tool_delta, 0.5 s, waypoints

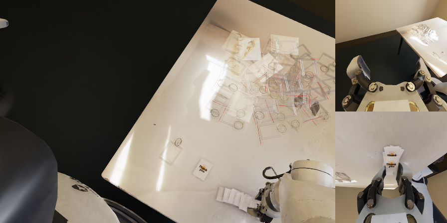R 231 922 140, -16 99 3, -26 -2 -96, 28. L -397 653 564, 79 28 55, 57 -2 -82, 126. Camera 962, 0 92 40, 100 0 0

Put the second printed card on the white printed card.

R484495492500501490487
